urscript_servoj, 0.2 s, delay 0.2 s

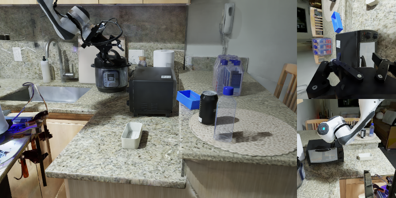R joints 28 15 24 -119 -73 121 25, 513 373 300, 72 -34 -61, -61 11 -79, 85. Camera 516 -901 512, 12 94 -33, 99 -12 0
servoj([0.4858, 0.2643, 0.4211, -2.0732, -1.2803, 2.1094, 0.4408])
rq_move(0)

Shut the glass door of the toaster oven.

halt
